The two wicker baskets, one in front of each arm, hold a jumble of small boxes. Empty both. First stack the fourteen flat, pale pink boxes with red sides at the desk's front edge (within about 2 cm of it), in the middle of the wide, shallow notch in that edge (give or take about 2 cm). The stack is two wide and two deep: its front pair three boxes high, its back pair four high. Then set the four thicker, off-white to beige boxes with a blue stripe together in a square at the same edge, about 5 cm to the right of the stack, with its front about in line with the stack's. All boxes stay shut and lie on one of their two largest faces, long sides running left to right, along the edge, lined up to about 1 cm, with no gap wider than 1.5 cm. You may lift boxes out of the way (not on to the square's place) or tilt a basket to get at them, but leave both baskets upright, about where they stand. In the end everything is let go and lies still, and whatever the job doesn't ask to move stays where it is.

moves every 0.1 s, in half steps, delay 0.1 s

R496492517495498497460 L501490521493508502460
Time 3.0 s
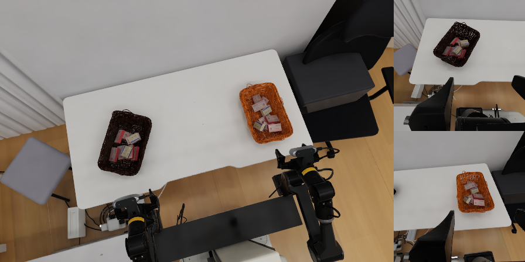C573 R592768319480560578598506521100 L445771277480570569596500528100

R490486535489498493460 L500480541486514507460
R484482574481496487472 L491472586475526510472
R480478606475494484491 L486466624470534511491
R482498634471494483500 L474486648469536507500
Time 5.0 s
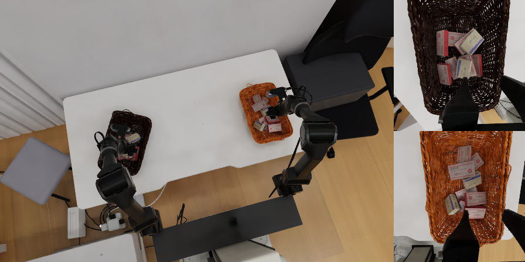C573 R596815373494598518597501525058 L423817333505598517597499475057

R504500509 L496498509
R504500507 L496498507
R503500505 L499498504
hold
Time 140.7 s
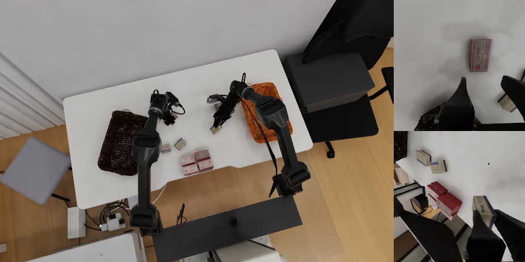C573 R527833364461576449565563543025 L463839375499600499570500428062

L500502498
hold
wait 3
R501514504 L516508512
R502528507502502500490 L532518522
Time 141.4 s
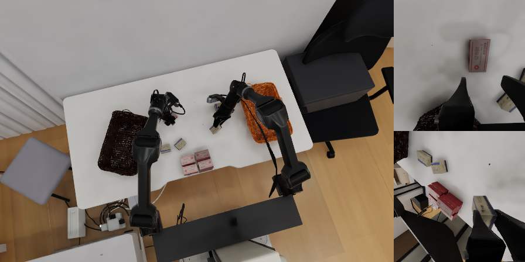C573 R527833364460576449564563544025 L464840375499600499569499428062

R503540505 L537534527
R505550503 L539546524
R505550505 L529546517
R502544507 L516542510500498498500
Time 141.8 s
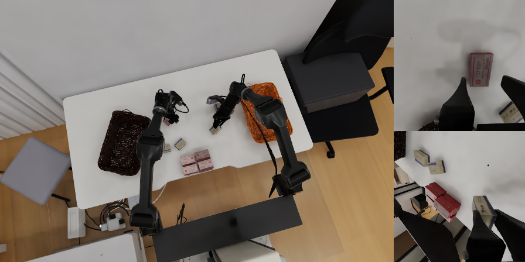C573 R527837364460576448564563544025 L468846379499600498569499428062

R502536507 L507530506
R502532507 L503522505
R502524507 L502512507
R503518505 L502504511
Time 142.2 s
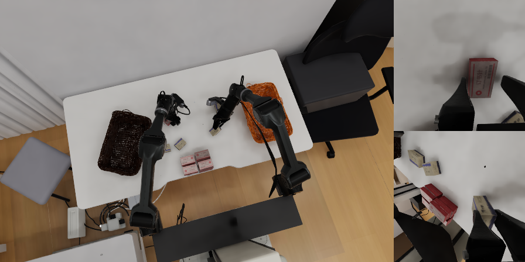C573 R527841364460576448564563544025 L469852378500600496569497428062

R503514505 L502498511
R503514505 L502496511
R503514505 L502496511
R503514505 L502496511
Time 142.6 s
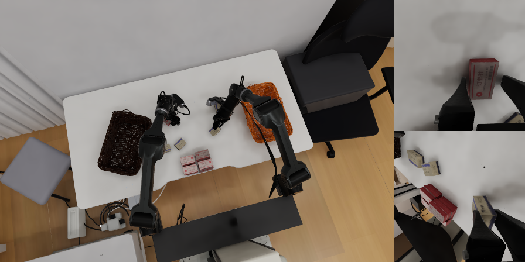C573 R526842364460576449564563544025 L469852378500600496569497428062

R503512503 L502498509
R503508503 L501498506
R503504503
hold
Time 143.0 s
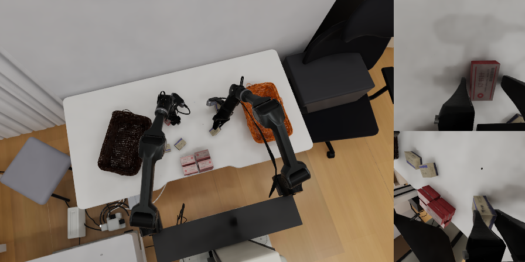C573 R527843364460576449564563544025 L470852379500600498570498428062

hold
hold
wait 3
R500498500500502500514 L500500500500500502460
R500500500500502500506 L500500500500500502460
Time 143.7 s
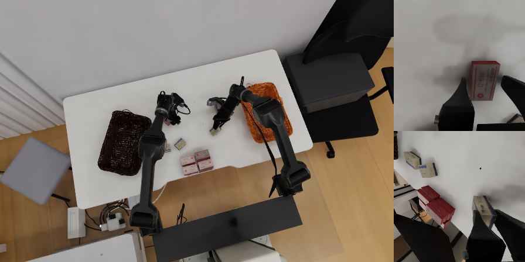C573 R527843364460576450565563544026 L470852380500600498570498428055

L500502498500500500460
L501502496500502502463
L501502496500502502463
L501502496500502502463
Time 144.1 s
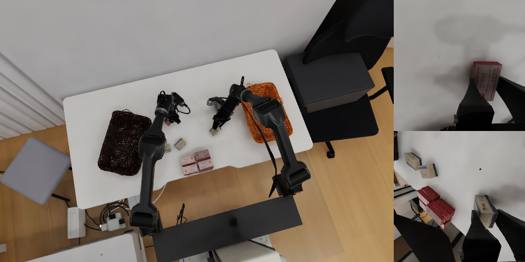C573 R527843365459576450565563543031 L470852380500600499570499429037

L499502496
R506492499 L501490494498502500490
R512484501498498500500 L502478492
R518470512 L510458478500506502490
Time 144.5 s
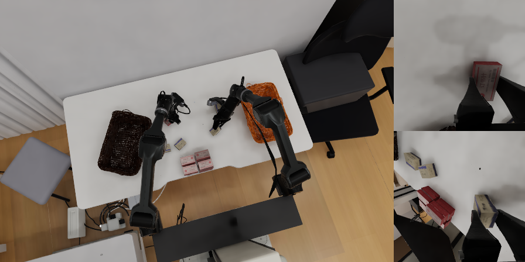C573 R527843365459576450565563543031 L470852380500600498570499429037

R522460518 L516438467503512503490
R558436514504504493500 L547436435505524503490
R588414509509510488500 L573442411509534504490
R625416504512516482500 L584454384509542504490
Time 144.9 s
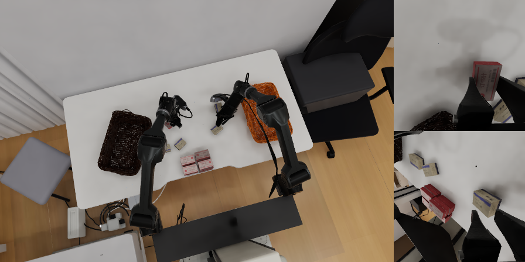C573 R533836367459577451566562542031 L474844371499600497565499424037

R646432502515520481500 L585462372509544504490
R658450493516522477507 L568466366508544502490
R660458485516524477507 L554468361508542500490
R656462468516522477500 L536474367508538500490
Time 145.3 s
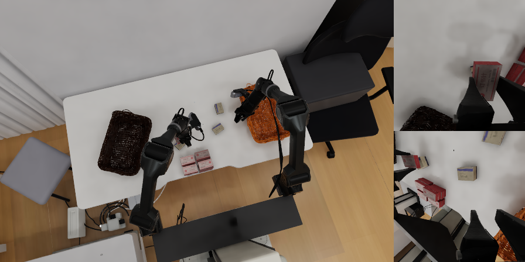C573 R552824367461583461575553538034 L486838350496600500548502412037

R653464455516520477500 L524478374506536499490
R637470443514518477500 L513482404504528499490
R625474436511516478500 L507486430504520499490
R592482444508512483500 L504490466504512499490
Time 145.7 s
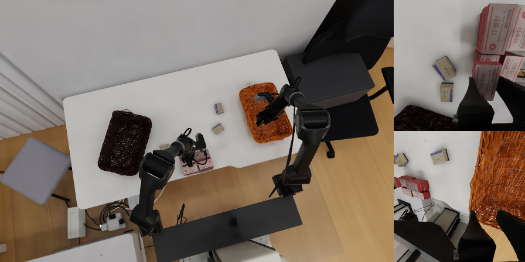C573 R580817359467591475587540529037 L491834326497600502528503404037

R566488456505508487500 L503494488504506499490
R537496476502504490500 L501496502
R519498490501500494500 L501496504
R509500496 L501496504
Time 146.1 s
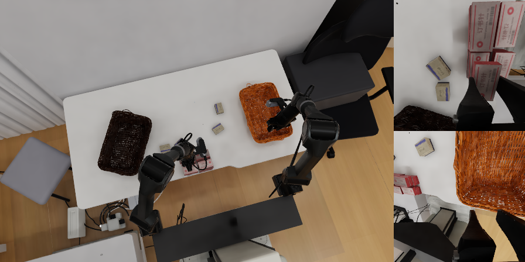C573 R589814352471593479591534525037 L491833323497600504524504403037

R507500498 L500496502
R507502498 L500496502
R506502499
R504502499
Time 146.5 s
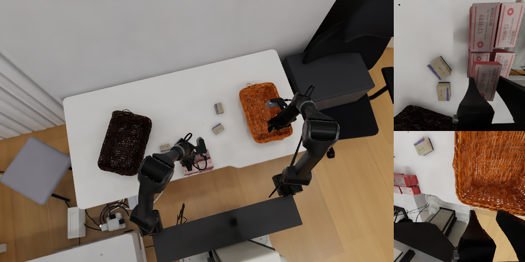C573 R590814352471594479591533525037 L491833324497600505524505403037

hold
hold
hold
hold
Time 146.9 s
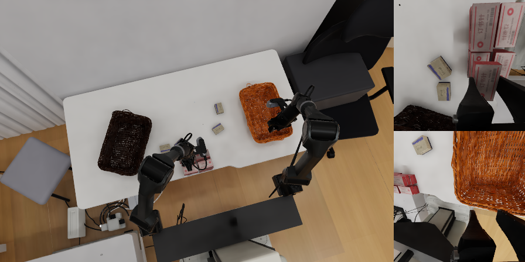C573 R590814352472594479591533526037 L491832324497600505524505403037

L502510500500496498490
L501522502499490498490
L501530502499492498490
L498536500
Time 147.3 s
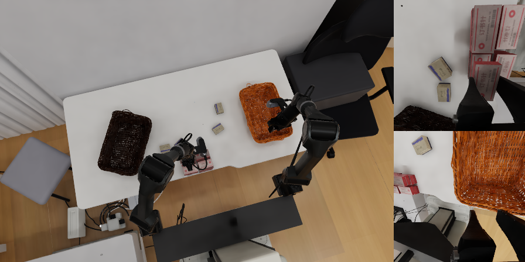C573 R590814352472594479591533525037 L491834324498600506526506404037

L498532500
L496528499
L500522498
L505520497
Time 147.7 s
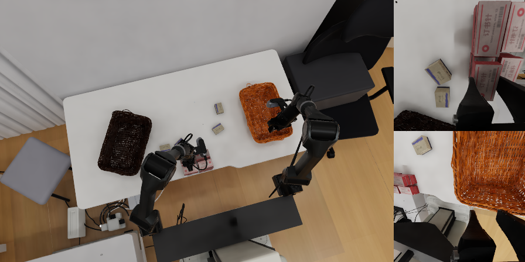C573 R590814352472594479591533525037 L492837324499600505527506404037

L505514497
L504510499
L504506501
L504506501
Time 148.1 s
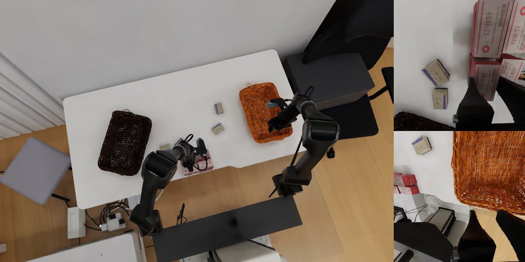C573 R590814352472594479591533525037 L492839324499600505528505404037

L504506501
L504506501
L503504503
L503502505
L503500505
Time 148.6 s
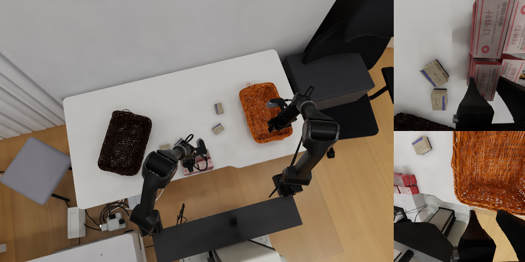C573 R590814352472594479591533525037 L492840323498600504528504404037

hold
hold
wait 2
L500500500500502500514
L500500500500502500512
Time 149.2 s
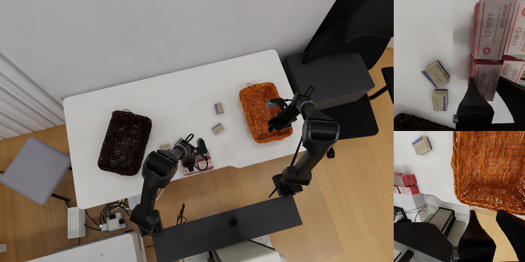C573 R590814352472594479591533525037 L492840324498600504528505404038

L500500500500502500509
hold
hold
hold
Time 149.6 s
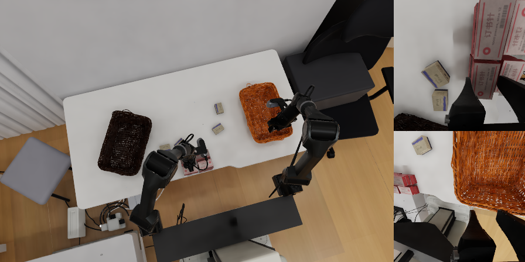C573 R590814352472594479591533525037 L492840324498600504528505404048

R488502518501502496524 L499492496
R475506533502502492524 L498482493498500501500
R443512566505504487512 L495462495498496501500
R418516593510504484500 L495442497498494501500
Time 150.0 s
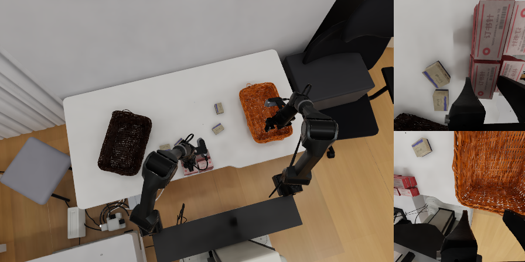C573 R588815354475594479592530525060 L492839324499600505527505404048

R391518601514506485500 L471446528494466499500
R376518595515506487500 L448460560493438496500
R366524585514506491500 L430508576493424496500
R363530580516506494500 L422550576493426496500
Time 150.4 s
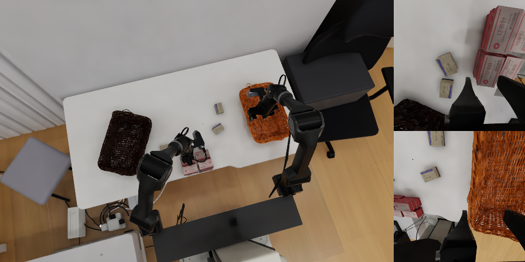C573 R570818369482597485595521525061 L488832331499600504544504410048

R365546574515506497500 L434564550492444498511
R368558571515506499500 L451552531494460499511
R386566561512504501500 L477526517499478498506
R404570555510502502500 L491510510500488498500
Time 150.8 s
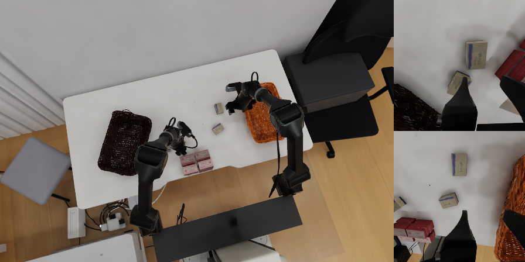C573 R548827379484598492596517524061 L477841339498600499568500427059

R432556541508502502500 L497502503500492498500
R453542532506500501500 L500500502500494498500
R472520520
R486506515
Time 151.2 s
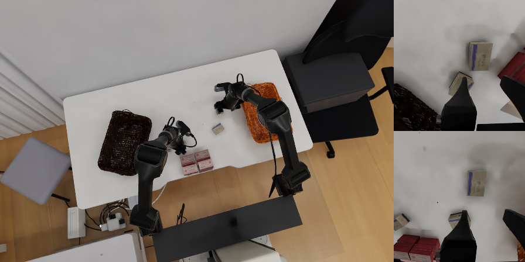C573 R538836384484599495596517524061 L477841340499600499569500428059

R491500510
R493498511
R493498511
R493498511
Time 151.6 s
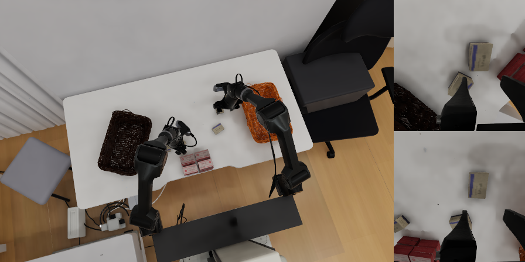C573 R537837385484599495596516524061 L477841340499600499571500429059

R494498507
R497500505
hold
hold
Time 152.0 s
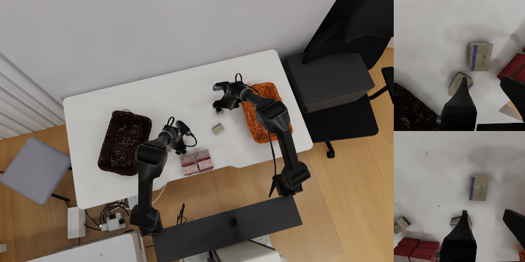C573 R536837386484599496596517524061 L477841340499600499571500429059

hold
hold
R498498489502490490487
R496496481503478480487
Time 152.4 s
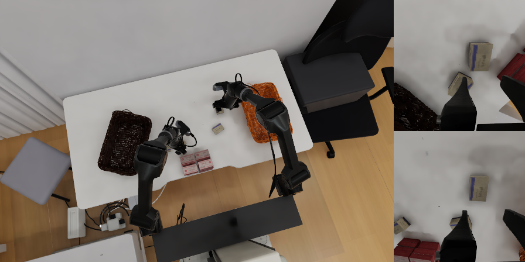C573 R536837386484599496596516525058 L477841340499600499571500429059

R486488474511458462493
R479478468519444449500
R471462474529438439500
R464448485538438437500
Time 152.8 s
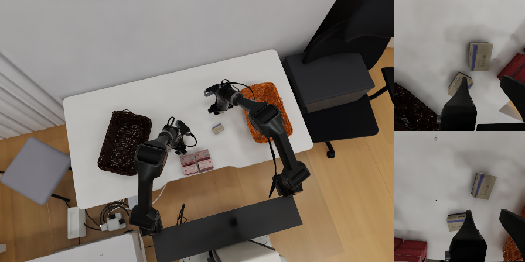C573 R532834383504600505588495548048 L477841340499600499571500429059

R451426498551444442500
R441412506558448446500
R455438514546464464500
R473468518532478477500
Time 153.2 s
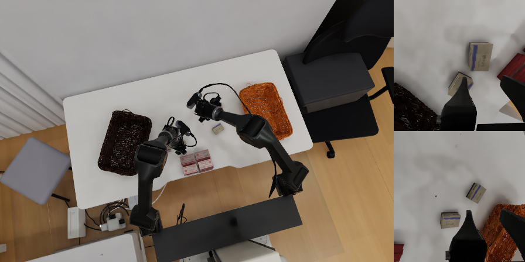C573 R523825382524591533562460567048 L477841340499600499571500429059

R505504522515494487500
R527524525506502491500
R528524521501504494500
R524522520
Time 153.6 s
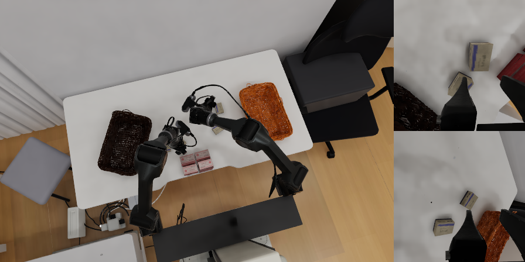C573 R519823385528584547550445567048 L477841340499600499571500429059

R519514513
R515506508
R511502505
R511502505
